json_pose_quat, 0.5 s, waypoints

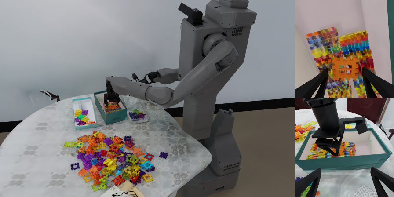R 449 -246 141, 93 -2 -37, -2 -100 0, 89. L 582 -218 68, -3 -14 -99, -98 19 0, 61. Camera 942 1492 1309, -29 -77 -56, -94 35 0
{"right": {"position": [0.449, -0.246, 0.141], "rotation": [0.005, 0.829, -0.007, 0.559], "gripper": 0.089}, "left": {"position": [0.582, -0.218, 0.068], "rotation": [0.058, 0.633, -0.771, 0.046], "gripper": 0.061}}

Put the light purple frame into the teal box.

{"left": {"position": [0.578, -0.216, 0.119], "rotation": [0.081, 0.628, -0.772, 0.061], "gripper": 0.062}}
